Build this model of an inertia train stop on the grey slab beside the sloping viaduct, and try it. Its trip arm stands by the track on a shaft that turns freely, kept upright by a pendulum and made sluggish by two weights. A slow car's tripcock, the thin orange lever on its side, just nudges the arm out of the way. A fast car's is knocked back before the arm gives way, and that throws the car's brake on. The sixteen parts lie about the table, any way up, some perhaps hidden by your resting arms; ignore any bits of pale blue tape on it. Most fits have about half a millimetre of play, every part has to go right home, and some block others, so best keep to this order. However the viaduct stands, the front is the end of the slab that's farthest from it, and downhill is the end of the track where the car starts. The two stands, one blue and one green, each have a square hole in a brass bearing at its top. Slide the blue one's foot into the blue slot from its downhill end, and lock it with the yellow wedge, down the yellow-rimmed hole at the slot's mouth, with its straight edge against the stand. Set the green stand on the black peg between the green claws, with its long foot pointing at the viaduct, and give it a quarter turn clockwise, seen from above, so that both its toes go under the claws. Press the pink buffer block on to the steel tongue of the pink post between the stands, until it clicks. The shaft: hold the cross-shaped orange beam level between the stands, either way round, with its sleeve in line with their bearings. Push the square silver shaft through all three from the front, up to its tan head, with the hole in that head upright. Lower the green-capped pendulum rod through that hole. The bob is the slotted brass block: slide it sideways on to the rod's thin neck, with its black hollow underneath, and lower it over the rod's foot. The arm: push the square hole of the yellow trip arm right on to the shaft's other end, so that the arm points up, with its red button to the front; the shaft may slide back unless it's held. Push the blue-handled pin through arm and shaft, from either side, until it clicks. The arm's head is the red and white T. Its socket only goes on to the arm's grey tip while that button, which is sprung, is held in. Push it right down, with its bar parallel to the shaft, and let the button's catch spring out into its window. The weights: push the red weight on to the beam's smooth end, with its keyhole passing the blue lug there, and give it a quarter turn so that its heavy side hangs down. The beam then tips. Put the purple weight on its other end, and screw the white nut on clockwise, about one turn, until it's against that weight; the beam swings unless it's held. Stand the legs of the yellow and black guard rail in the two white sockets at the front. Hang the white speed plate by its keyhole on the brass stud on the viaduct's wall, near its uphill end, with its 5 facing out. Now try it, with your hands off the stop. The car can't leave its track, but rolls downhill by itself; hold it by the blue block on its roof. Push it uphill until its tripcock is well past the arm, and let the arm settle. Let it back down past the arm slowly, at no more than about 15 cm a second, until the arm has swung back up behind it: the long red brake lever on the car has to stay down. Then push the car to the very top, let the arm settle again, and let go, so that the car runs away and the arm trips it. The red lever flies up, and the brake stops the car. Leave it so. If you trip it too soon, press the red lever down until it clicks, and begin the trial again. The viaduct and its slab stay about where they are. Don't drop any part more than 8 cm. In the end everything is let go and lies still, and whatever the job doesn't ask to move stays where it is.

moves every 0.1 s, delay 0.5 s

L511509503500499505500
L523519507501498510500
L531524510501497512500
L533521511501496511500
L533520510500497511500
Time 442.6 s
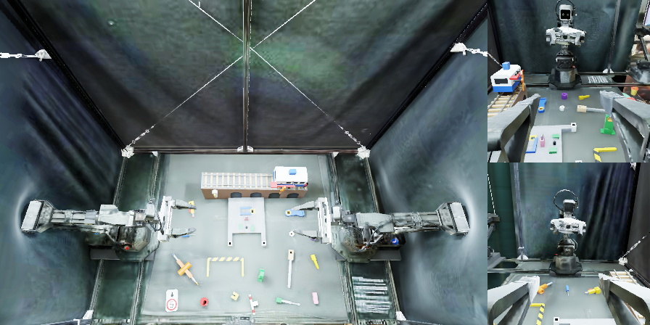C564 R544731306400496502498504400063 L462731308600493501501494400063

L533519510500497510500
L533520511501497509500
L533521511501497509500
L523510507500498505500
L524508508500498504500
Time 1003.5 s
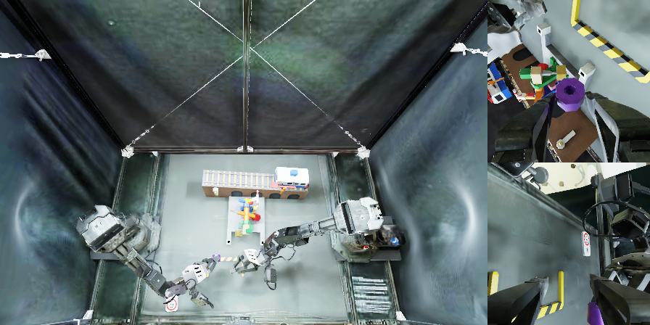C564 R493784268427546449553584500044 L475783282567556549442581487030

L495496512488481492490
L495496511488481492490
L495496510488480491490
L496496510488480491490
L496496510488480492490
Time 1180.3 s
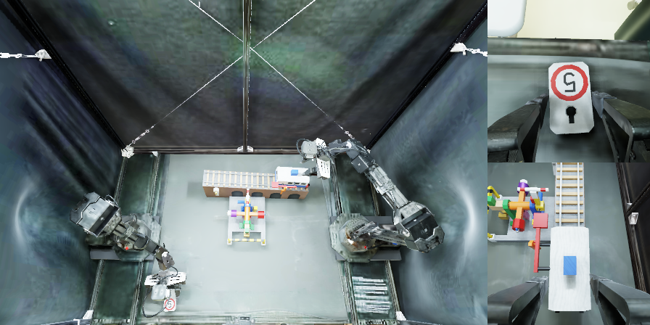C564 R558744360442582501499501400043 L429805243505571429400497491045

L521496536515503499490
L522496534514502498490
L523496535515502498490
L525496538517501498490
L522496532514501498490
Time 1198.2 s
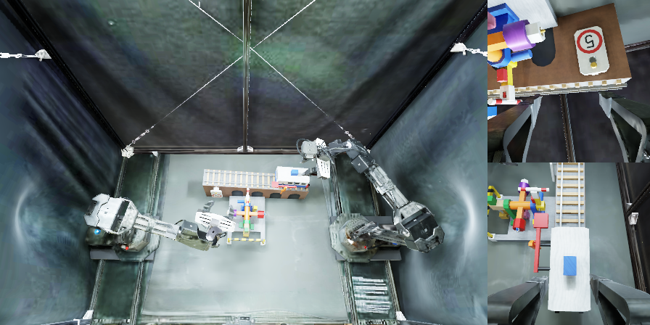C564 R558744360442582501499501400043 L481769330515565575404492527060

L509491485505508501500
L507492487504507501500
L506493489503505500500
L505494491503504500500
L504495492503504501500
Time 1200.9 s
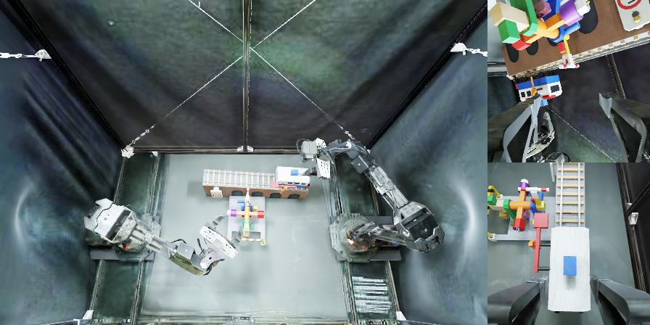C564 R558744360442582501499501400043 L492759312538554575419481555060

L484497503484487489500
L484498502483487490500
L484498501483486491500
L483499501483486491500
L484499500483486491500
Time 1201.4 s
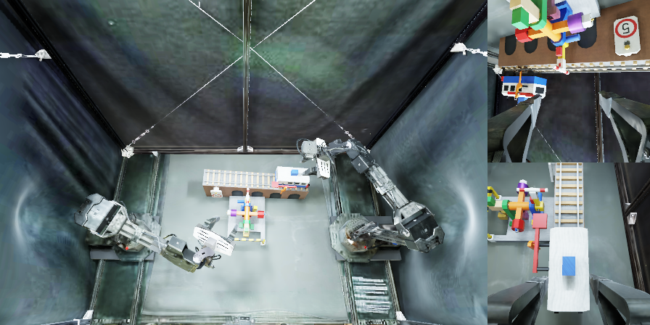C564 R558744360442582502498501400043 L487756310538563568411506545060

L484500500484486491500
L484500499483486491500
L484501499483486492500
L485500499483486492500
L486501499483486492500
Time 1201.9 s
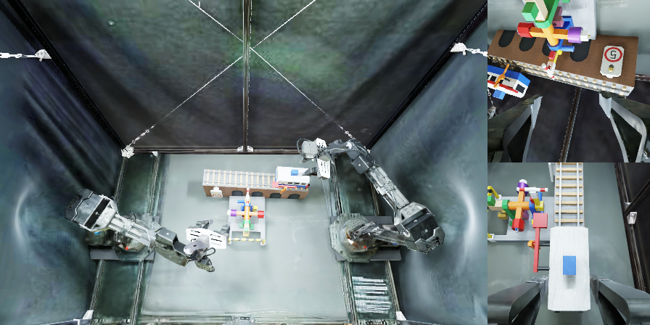C564 R558744360442582502498501400043 L481753309538572558407530523060

L486501499483485492500
L486502499482485493500
L486503498482486493500
L487502498482486493500
L487502498482486493500
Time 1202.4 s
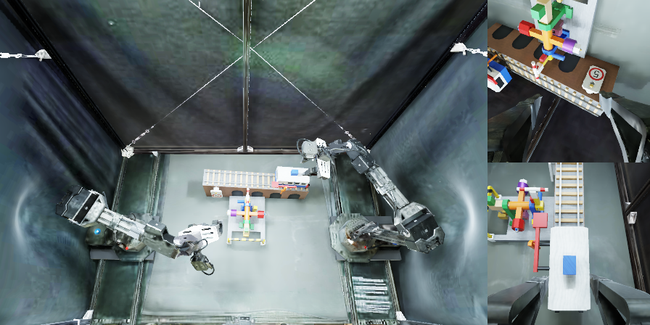C564 R558744360442582502498501400043 L475750307540580546412548493060

L489503497482486494500
L489503497482485494500
L489504497482485494500
L489503497482486494500
L490503497482485495500
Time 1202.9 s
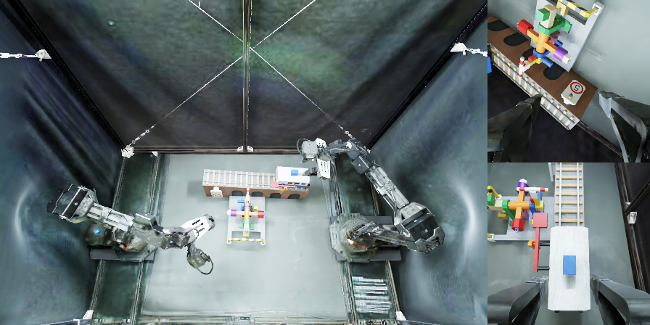C564 R558744360442582502498501400043 L470748306543584532423553464060

L491503497482485495500
L492503497482486495500
L492503497482486494500
L492503497482485495500
L493503496482485495500
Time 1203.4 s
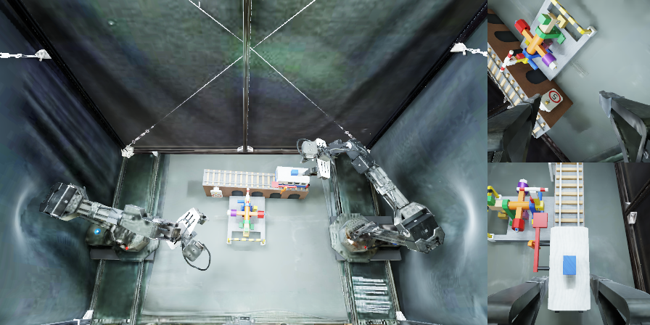C564 R558744360442582502498501400043 L465747304548585519440548437060

L493503496482486495500
L494502497481486495500
L495501497482486496500
L496501497483487496500
L497503497487491498500
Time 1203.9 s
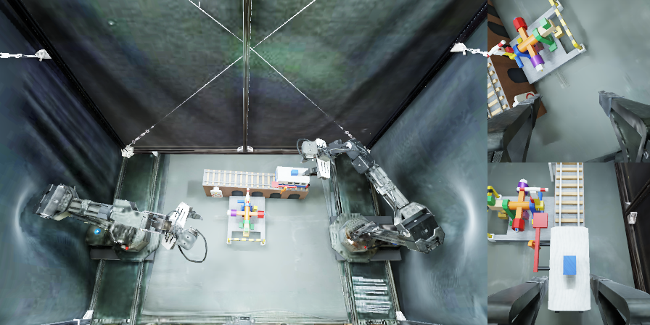C564 R558744360442582502498501400044 L461745302554583508457536417060

L498503497488491498500
L498503497487491498500
L498501497487491498500
L500504499491493500500
L501505499495496501500
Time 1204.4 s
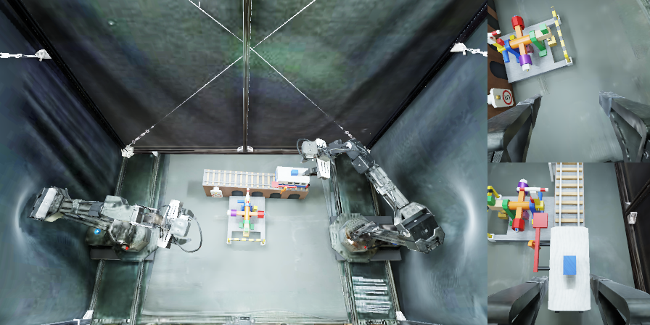C564 R558744360442582502498501400044 L458743300563578498478515403060

L502508500498498502500
L502507500
L502507500
L502507500
L502507500
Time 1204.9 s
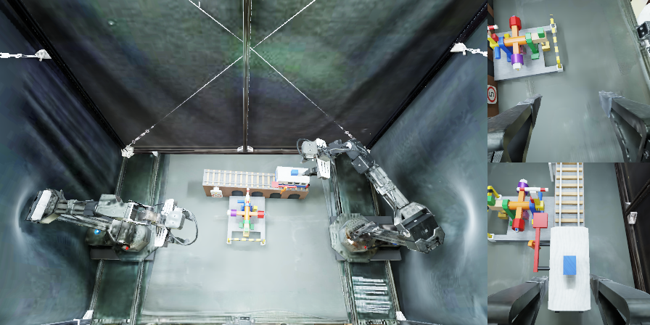C564 R558744360442582502498501400044 L456741299567574493488501401060

L502508501
L502507500
L502506500
L502506500
L502506500
L502506500
L502506500
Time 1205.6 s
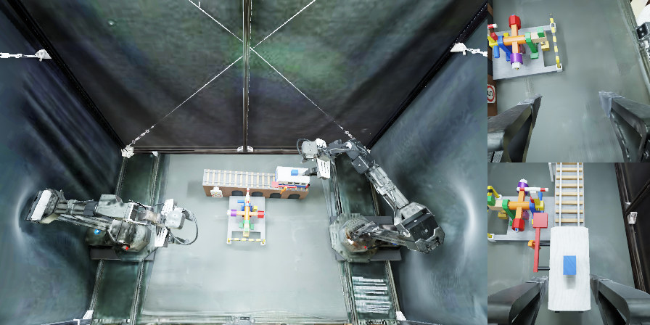C564 R558744360442582502498501400044 L456741299567574493489500401060

L502506500
L502506501
L502506501
L502506501
L502506500
L502506500
L502506500
R495507501 L502506500
R491513501 L502506500
R489516501 L501505500
R491516500 L501502501
R492515500
R493512501
R493511501
R495509500
R495509500
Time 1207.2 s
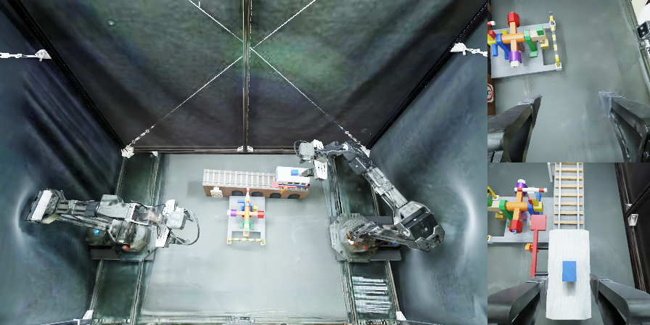C564 R556747360442581503498502400044 L457742299566575493489500401060

R495509500
R495510501
R496508501
R498506500
R498503500
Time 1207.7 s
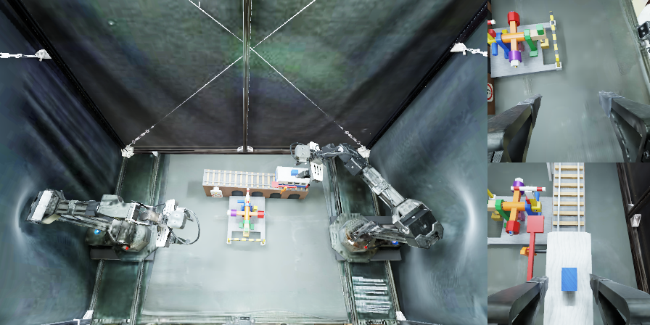C564 R553750360442581503498502400044 L457742299566575493490499401060

R499503500
R499503500
R499503500
R499503500
R499503500
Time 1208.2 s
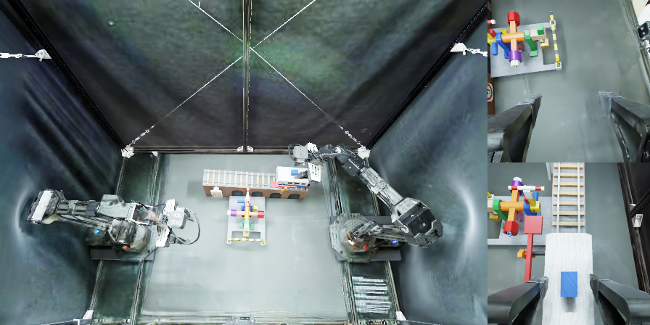C564 R552752360442581503498502400044 L457742299566575493490499401060

R499502500
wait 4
R500500500500501500465
R500500500500500500465
R500500500500500500478
R501500499500500500491
R501500499500500500491
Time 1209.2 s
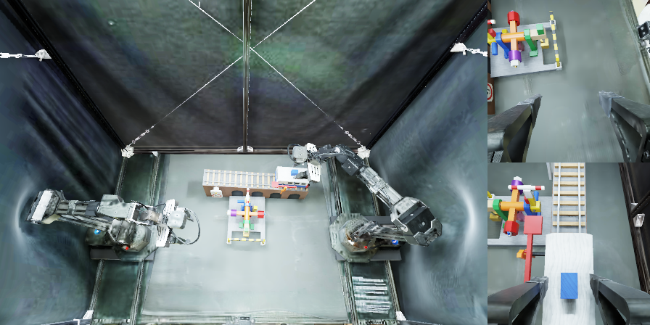C564 R552753360442582502498501400044 L457742299566575493490499400060

R500500499500500500491
hold
hold
hold
hold
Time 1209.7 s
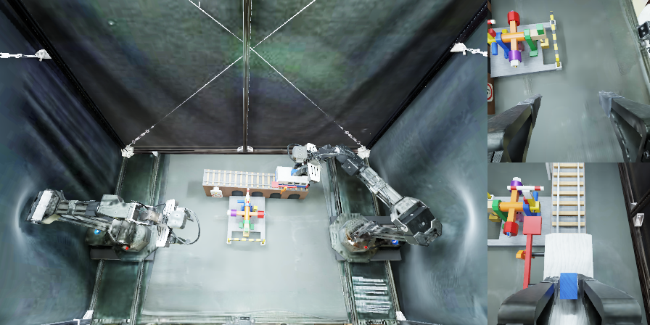C564 R551753360442582502498501400018 L457742299566575493490499400060

R487499500
R474498501
R463497502
R459496502
R471497501
R470497502
R465497502
R472497501
R475497501
R473497501
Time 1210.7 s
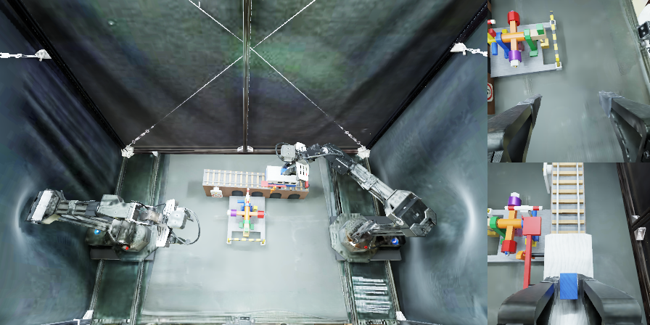C564 R540752361442581503497501400018 L457742299566575493490499400060

R470497502
R470497501
R471497501
R471497501
R471497502
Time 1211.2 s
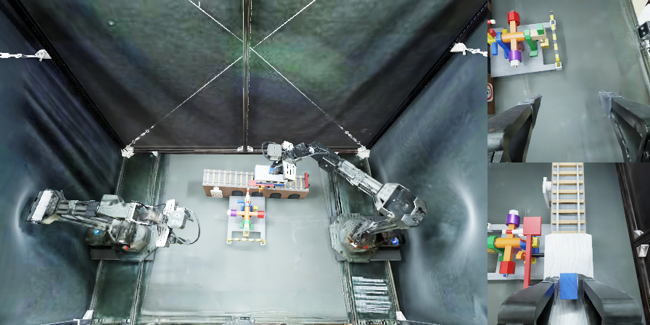C564 R529751361442581502497500400018 L457742299566575493490499400060

R472497502
R472497501
R476497501
R482498501
R485497501
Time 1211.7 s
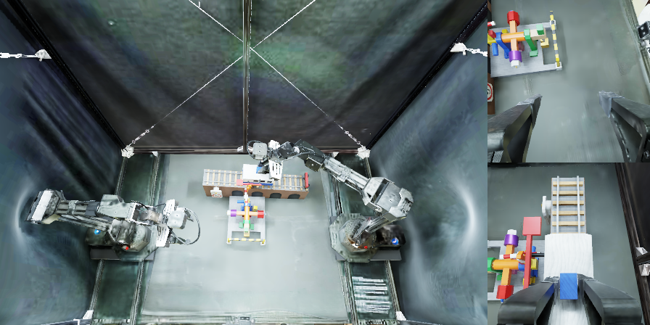C564 R515750361442581502497500400018 L457742299566575493490499400060

R487498501
R488498500
R490498500
R491499500
R491498500
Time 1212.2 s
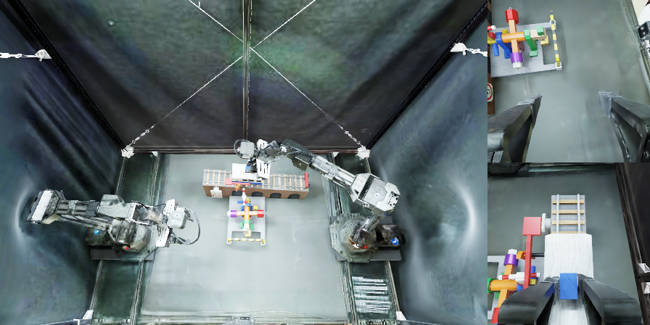C564 R504749362442581502497500400018 L457742299566575493490499400060

R492498501
R493498500
R496498500
R499498500
hold
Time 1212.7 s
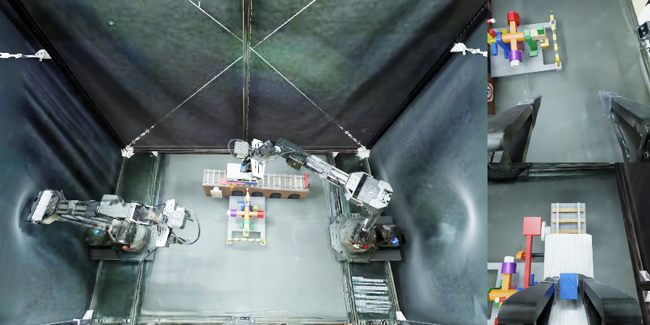C564 R499748362442581502497500400018 L457742299566575493490499401060

hold
hold
hold
hold
hold
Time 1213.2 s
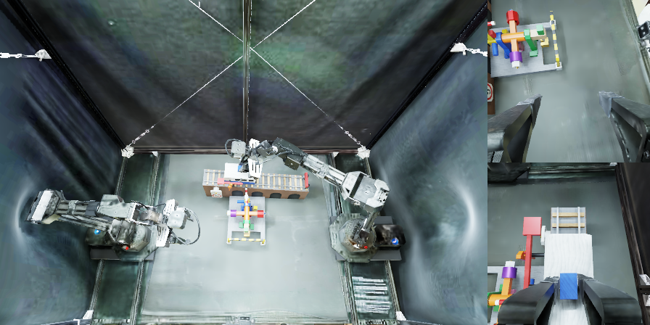C564 R497748362442581502497500400018 L457742299566575493490499401060

hold
hold
hold
hold
hold
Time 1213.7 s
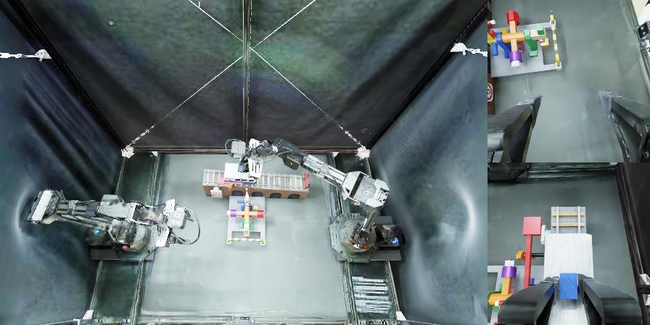C564 R498748362442581502497500400018 L457742299566575493490499401060

hold
R508500499
R517501499
R525502499
R528502499
R528502499
R529503499
R529503499
R529503498
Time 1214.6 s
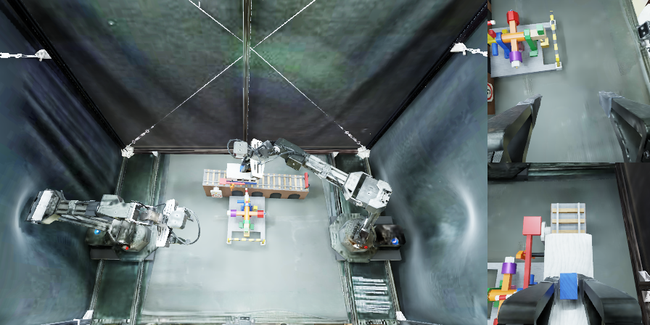C564 R500748362442582502497501400018 L457742299566575493490499401060

R529502499
R529502499
R529502499
R529502499
R520502499
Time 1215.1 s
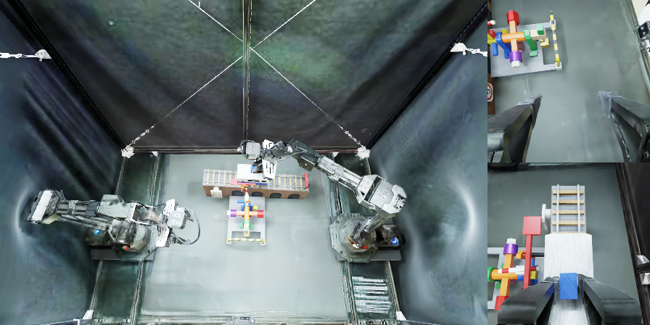C564 R511749361442582502497501400018 L457742299566575493490499401060

R519501499
R519501499
R519501499
R514501500
R512501500
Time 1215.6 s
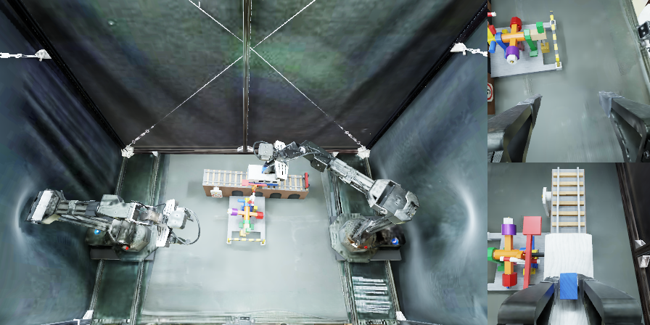C564 R522750361442582502497501400018 L457742299566575493490499401060

R512500500
R512501500
R512500500
R512501500
R512501500
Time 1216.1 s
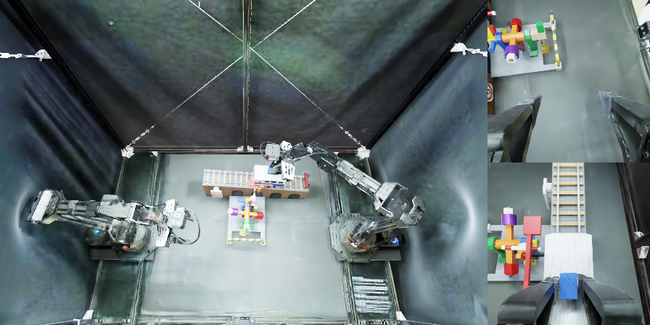C564 R528751361442582502497501400018 L457742299566575493490499401060

R509501500
R506500500
R505500500
R504500500
R503500500
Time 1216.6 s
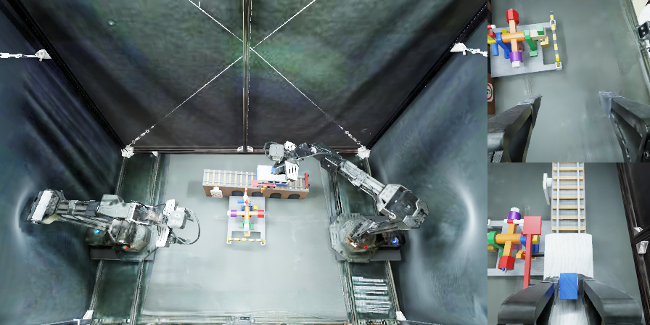C564 R531751361442582502497501400018 L457742299566575493490499401060

hold
hold
hold
hold
hold
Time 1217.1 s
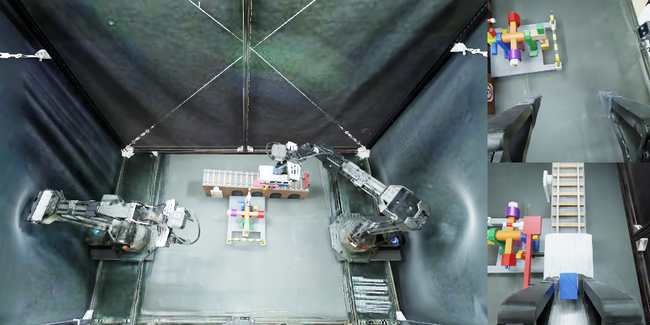C564 R533751361442582502497501400018 L457742299566575493490499401060

hold
hold
hold
hold
hold
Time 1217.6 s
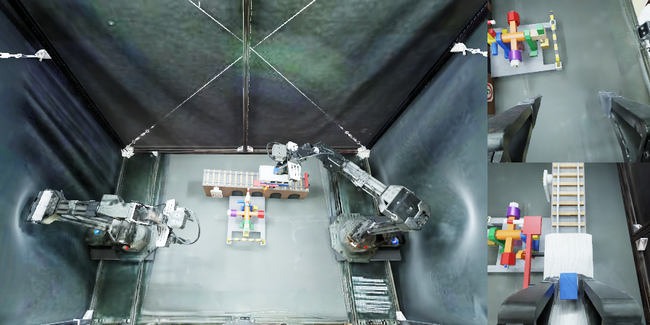C564 R533751361442582502497501400018 L457742299566575493490499401060

hold
R486499501
R473497501
R463497501
R461496502
R463497502
R465497502
R465497501
R466497501
R466497501
R466497501
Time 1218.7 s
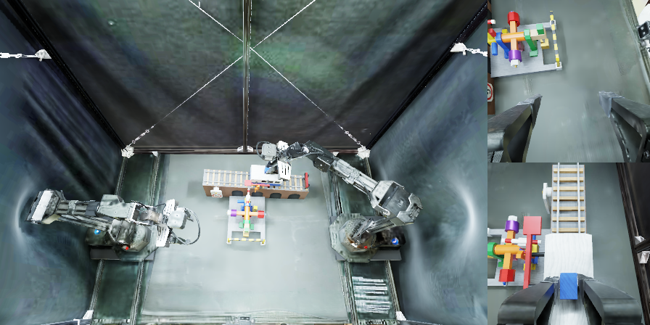C564 R523750361442582502497501400018 L457742299566575493490499401060

R463497502
R461496502
R458496502
R459496502
R467497501
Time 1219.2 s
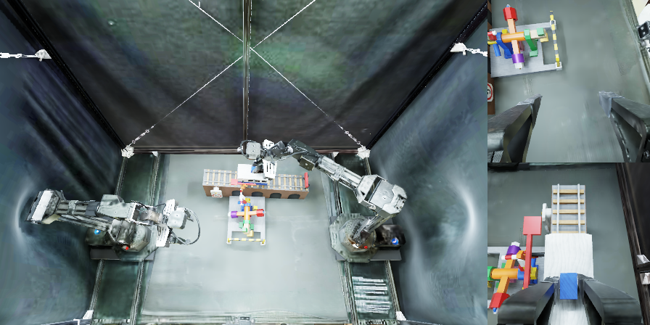C564 R509749361442582502497501400018 L457742299566575493490499401060

R473498501
R476498501
R478498501
R485499501
R488500500
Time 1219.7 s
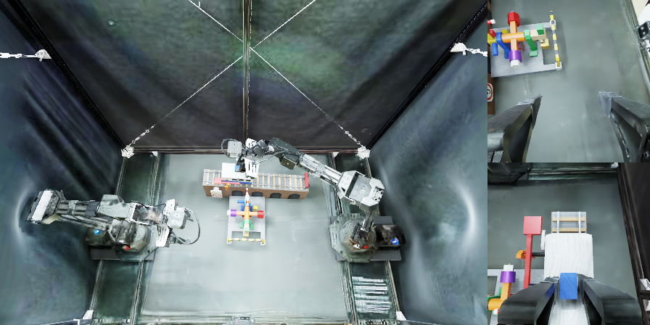C564 R494748362442582502498500400018 L457742299566575493490499401060

R488499500
R488498500
R491499500
R492499500
R491499500
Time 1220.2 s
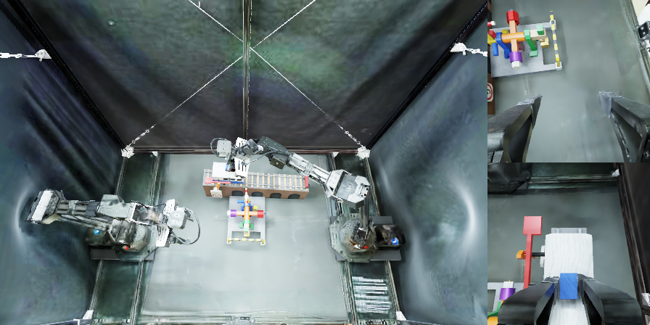C564 R485747362442582502498500400018 L457742299566575493490499401060

R490499500
R492499500
R494499500
R495500500
R495499500
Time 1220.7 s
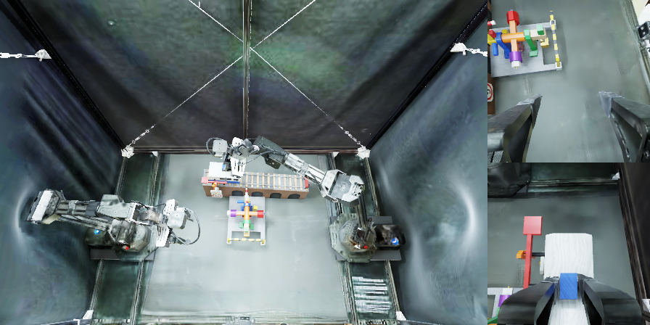C564 R481747362442582502498500400018 L457742299566575493490499401060

R495499500
R495499500
R495500500
R495500500
R495499501
